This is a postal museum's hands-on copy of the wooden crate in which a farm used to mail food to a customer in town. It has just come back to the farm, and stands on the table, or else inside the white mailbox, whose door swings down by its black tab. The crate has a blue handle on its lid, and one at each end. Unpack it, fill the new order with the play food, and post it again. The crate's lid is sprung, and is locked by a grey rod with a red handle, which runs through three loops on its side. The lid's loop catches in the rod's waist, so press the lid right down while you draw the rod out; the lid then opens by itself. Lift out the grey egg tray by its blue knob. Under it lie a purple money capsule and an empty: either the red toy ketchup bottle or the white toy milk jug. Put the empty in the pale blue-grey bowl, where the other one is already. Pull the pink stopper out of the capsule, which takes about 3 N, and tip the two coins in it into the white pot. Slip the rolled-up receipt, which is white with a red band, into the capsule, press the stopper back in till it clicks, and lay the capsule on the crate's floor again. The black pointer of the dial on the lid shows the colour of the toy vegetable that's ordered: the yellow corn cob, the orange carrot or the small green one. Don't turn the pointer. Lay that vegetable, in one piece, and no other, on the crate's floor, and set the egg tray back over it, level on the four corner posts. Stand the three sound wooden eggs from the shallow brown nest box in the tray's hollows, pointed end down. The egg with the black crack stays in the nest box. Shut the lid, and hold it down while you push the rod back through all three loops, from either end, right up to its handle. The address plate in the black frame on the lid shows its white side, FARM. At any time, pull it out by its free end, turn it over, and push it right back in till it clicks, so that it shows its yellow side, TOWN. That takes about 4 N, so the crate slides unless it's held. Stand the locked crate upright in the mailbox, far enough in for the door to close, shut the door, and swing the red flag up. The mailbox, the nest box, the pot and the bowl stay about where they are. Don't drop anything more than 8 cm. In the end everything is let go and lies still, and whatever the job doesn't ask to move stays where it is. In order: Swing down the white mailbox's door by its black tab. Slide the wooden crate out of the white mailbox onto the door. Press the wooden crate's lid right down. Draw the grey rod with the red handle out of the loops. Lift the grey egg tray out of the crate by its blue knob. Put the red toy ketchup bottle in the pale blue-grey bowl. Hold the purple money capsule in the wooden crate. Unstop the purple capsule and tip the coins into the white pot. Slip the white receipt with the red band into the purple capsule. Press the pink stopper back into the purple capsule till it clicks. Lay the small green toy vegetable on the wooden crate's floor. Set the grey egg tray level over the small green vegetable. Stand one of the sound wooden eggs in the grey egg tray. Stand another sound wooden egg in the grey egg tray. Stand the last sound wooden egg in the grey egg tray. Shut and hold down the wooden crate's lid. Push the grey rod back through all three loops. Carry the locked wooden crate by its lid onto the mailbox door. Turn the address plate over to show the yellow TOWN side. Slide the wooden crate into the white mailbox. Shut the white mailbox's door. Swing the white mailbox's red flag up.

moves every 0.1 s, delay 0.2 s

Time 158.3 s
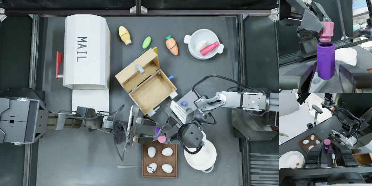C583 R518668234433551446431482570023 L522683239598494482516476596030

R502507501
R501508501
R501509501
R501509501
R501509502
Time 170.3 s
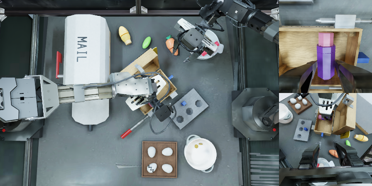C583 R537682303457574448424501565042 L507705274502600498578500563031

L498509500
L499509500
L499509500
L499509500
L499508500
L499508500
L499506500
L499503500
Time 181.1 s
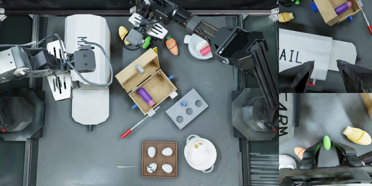C583 R509712328495595468418514556037 L457656283530595504482501598041

R501501500500500499489
R501501500500500499490
R501501500500500499490
R501501500500500499490
R500488501
R500475501
R498454501501502501490
R498438501503503502490
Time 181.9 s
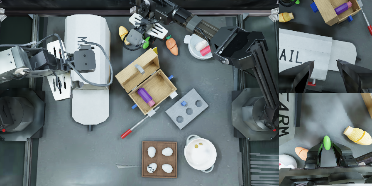C583 R510711327496594467418516555025 L457656283530595504482501598041

R497425497504507503490
R497424493505510504490
R498425490505512504490
R498426486505512504490
R500429482504513504490
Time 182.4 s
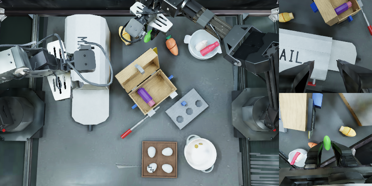C583 R510688326492595470424513563025 L457656283530595504482501598041

R501430480504513504490
R504437471504516504490
R505444462505518504490
R506462457505517504490
R506478457505515504490
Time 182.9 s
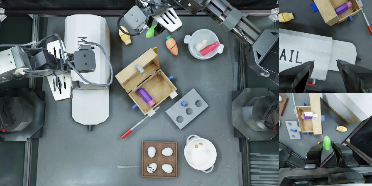C583 R512661318482596478440507580025 L457656283530595504482501598041

R507488461504513503490
R507496462504513503490
R508502462504514503490
R507505463505514503490
R506514466504513503490
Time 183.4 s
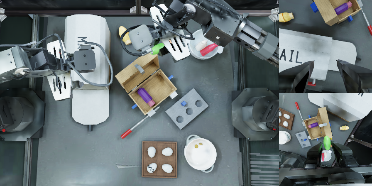C583 R515653300473596488461500592025 L457656283530595504482501598041

R506523470504512503490
R505528473504512503490
R504532477504511502490
R502536482504510502490
R503539486503509502490
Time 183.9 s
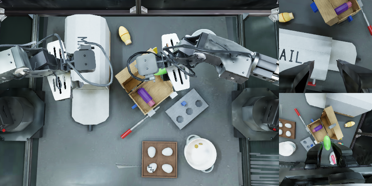C583 R518661287468595499480495598025 L457656283530595504482501598041

R501526491502505501490
R501527492502505501490
R501532491503507501490
R501532491503506501490
R498531494502504501490
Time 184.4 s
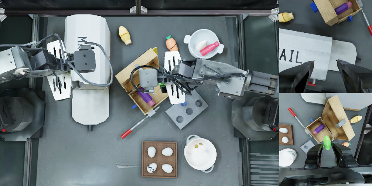C583 R519676281466594506494491599025 L457656283530595504482501598041

R498530498501503500490
R497528500
R497520500501501500490
R497517501
R497516501
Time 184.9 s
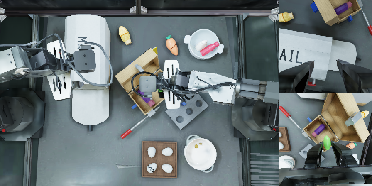C583 R519686280465593509498490599025 L457656283530595504482501598041

R497515502
R498514502
R498512503
R499510503
R499510503
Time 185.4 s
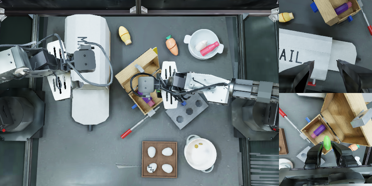C583 R517691280465593509498490599025 L457656283530595504482501598041

R498511503
R498509503
R500507503
R500505503
R500505503
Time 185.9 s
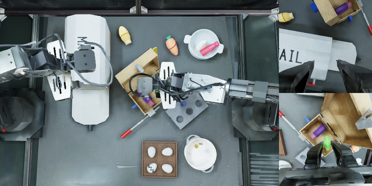C583 R517693280465593509498490599025 L457656283530595504482501598041

R500504503
R501504503
R501504503
R500504503
R500504503
R500504503
R500504503
R500504503
R500503502
R500502501
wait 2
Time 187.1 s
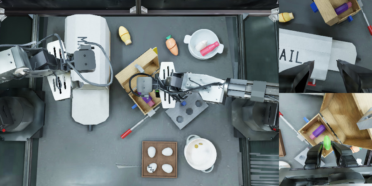C583 R517694281466593509498490599025 L457656283530595504482501598041

hold
R501508501
R502516502
R504522502
R504524502
R503522501
R503519501
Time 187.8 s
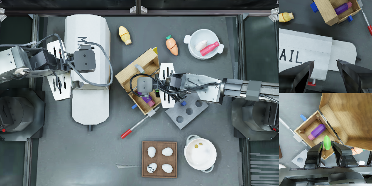C583 R517700281466593509498489599025 L457656283530595504482501598041

R502517500
R501515500
R502512500
R502510500
R501506500
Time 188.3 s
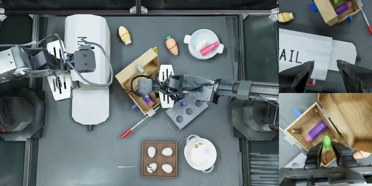C583 R518708282465593509498489599025 L457656283530595504482501598041

R501503499
R501501499500500500514
R501501499500500500510
R501500499500500500506
hold
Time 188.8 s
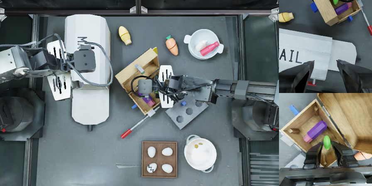C583 R518709282465593509498489599031 L457656283530595504482501598041

hold
hold
R501487499
R501474499
R500457499500502501500
R497447500500503502500
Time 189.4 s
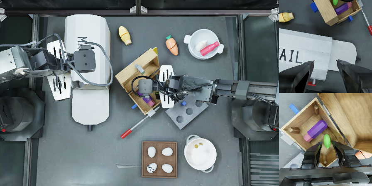C583 R519707281467594509498490599035 L457656283530595504482501598041

R502449496499510504500
R508454492499516505500
R513467488498519504500
R518480485498519502500
R521490485498520501500
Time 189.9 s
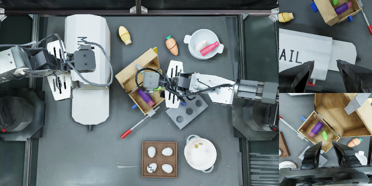C583 R523689280465593513518493598035 L457656283530595504482501598041

R520493485498520501500
R520495485499520501500
R521497485499520500500
R522498485500519501500
R523500485500519502500
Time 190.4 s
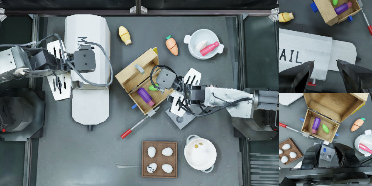C583 R531686275469593520549498587035 L457656283530595504482501598041

R523502485501518502500
R521503486501515501500
R518503488502511501500
R514505491502507500500
R510507494502503499500
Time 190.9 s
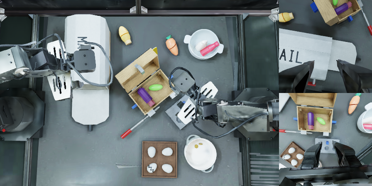C583 R541686269473592527573502568035 L457656283530595504482501598041

R508508496501502499500
R506508496
R505507496501501500500
R503507496
R501508497
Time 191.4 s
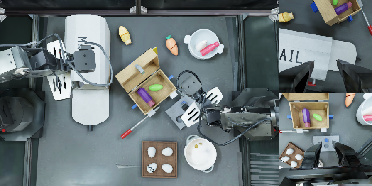C583 R545690267475592529578501562035 L457656283530595504482501598041

R500507498
R500505499
R500503499
R501503499
R501503499
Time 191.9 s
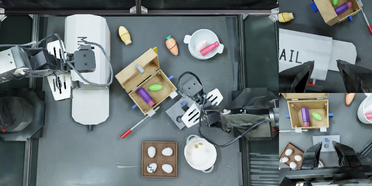C583 R546691267474592530579502562035 L457656283530595504482501598041

R501502499
R500502499
R500502499
R500502499
R500502499
R500502499
R500501498
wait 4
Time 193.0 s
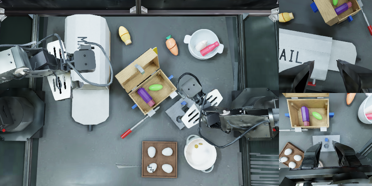C583 R546692266475592530578501563034 L457656283530595504482501598041

R500507500
R500513500
R500518500
R501520500
R500520500
R501518500
R501513500
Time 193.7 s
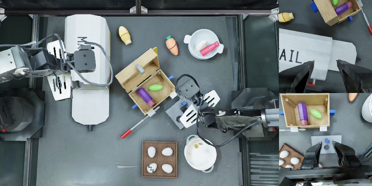C583 R546699266475592530578501562034 L457656283530595504482501598041

R501510500
R501510500
R501510500
R501509500
R501507500
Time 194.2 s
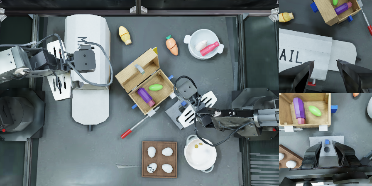C583 R546704266475592530578501562034 L457656283530595504482501598041

R501506500
R502507500
R502506500
R501503500
hold
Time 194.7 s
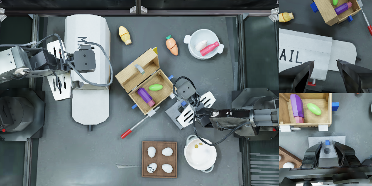C583 R546706266475592530578501563034 L457656283530595504482501598041

hold
hold
R501500500500500499466
R501500500500500499466
R501500500500500499480
R500500500500500500487
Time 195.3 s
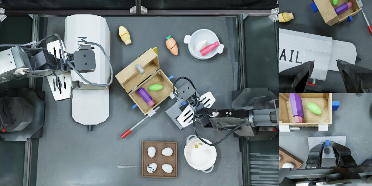C583 R546707266475592530578501563017 L457656283530595504482501598041

R499500500500500500487
R500500500500500500487
R500488500
R500475500
R498460500
R494450499
R491450500
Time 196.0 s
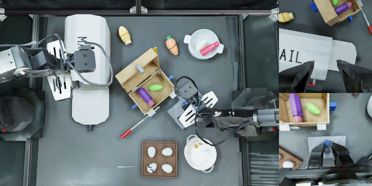C583 R547703266477592530578499563014 L457656283530595504482501598041

R488453501
R476459506
R465464512
R459476516
R458485518
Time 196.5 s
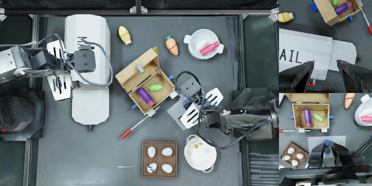C583 R541683267476592530577499563014 L457656283530595504482501598041

R463491516
R462493516
R459495516
R462495516
R466497515
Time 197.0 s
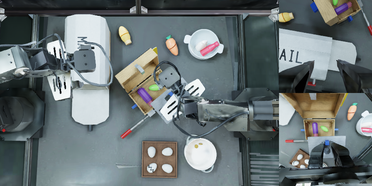C583 R527681273477592530578499563014 L457656283530595504482501598041

R471499513
R474499512
R479497510500501503490
R485498509
R488499508
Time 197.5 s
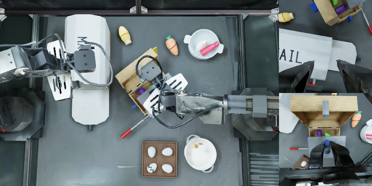C583 R516684277478593530578498562014 L457656283530595504482501598041

R490499508
R490499508
R491497508
R491497508500500503490
R491497508
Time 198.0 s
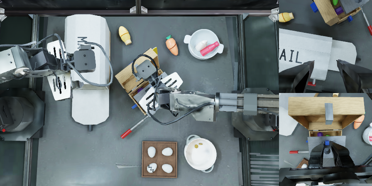C583 R514688279478593530578498562014 L457656283530595504482501598041

R492496507500500503490
R493494506
R494492505500500503490
R494491504
R494491504
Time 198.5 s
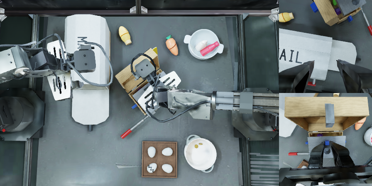C583 R513689280478593530578499562014 L457656283530595504482501598041

R494491504
R494491504
R494491504
R494491504
R496493504
R498495502
R498495501
R498495501
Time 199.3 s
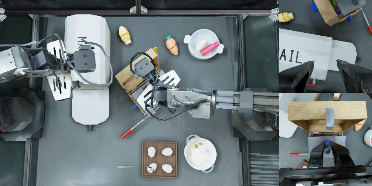C583 R512688281477593530578500562014 L457656283530595504482501598041

R498495501
R499496501
R499496501
R499496501
R499496501
R499496501
R499496500
R499497500
R499498500
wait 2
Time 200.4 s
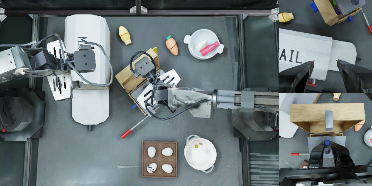C583 R511688281476592530578500562014 L457656283530595504482501598041

hold
R498500502498500495490
R498502504496500490490
R499507506496501487490
R501510506495501486490
R501511504497501490490
R502512502498501494490
R502513500499500497490
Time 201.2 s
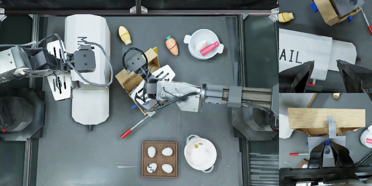C583 R510688283489596525578493562014 L457656283530595504482501598041

R501512500
R502512500
R503511500
R504509500
R505509499500500497490
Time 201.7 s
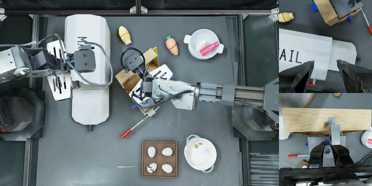C583 R509690284489596524578493562014 L457656283530595504482501598041

R505508499500500497490
R505508500500500497490
R505507499
R505507499
R505507499
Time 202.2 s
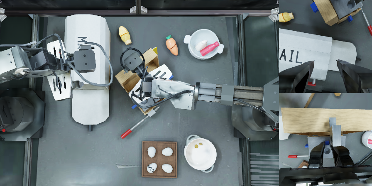C583 R509691284490596524578493562014 L457656283530595504482501598041

R505507499
R505507499
R505507499
R505506499
R504505499
R504505499
R504505499
R504505499
R504505499
R504505499
R504504500
R501504500
R498505501
R496505500
R494505501500500500490
R496506500501500504490
R498508499502500506490
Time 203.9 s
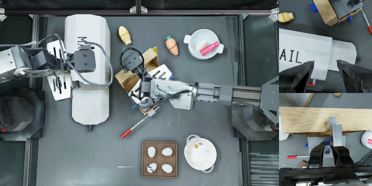C583 R509691284491596525578491562014 L457656283530595504482501598041

R501508498502500508490
R503509496502500508490
R504509495502499507490
R504509495502499507490
R504510495502499504490
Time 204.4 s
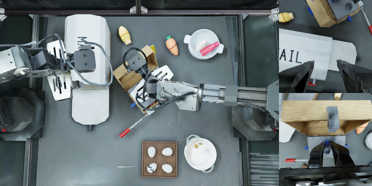C583 R508693285480594528579498561014 L457656283530595504482501598041

R505510496501500503490
R505510495
R504508496
R503508496
R504509497
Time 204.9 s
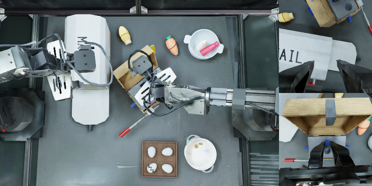C583 R509693284473591531578502563014 L457656283530595504482501598041

R504509497
R503508497
R503508497
R503508497
R503508497
R503508497
R503508497
R504507496
R504505495
R505504495
R505503494
R505501494498500496490
R505499495497500495490
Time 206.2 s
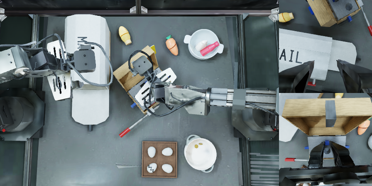C583 R509693284473591531578502563014 L457656283530595504482501598041

R504497498496500493490
R502495498496501492490
R499489500496501494490
R498487500496501494490
R496488500497500496490
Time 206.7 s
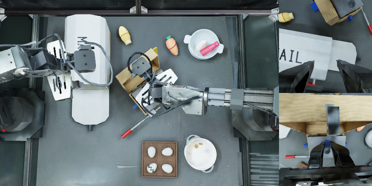C583 R512694282483595527578496563014 L457656283530595504482501598041

R495488500498500497490
R494490501
R494493501
R493493502
R494493502
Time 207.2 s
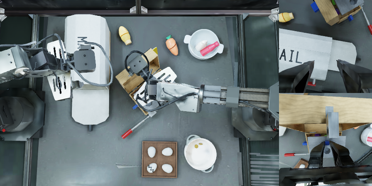C583 R513692282491597524577491563014 L457656283530595504482501598041

R494494502
R494494501
R494494501
R494494501
R494494501
R494494501
R496496501
R498497501
R498497501
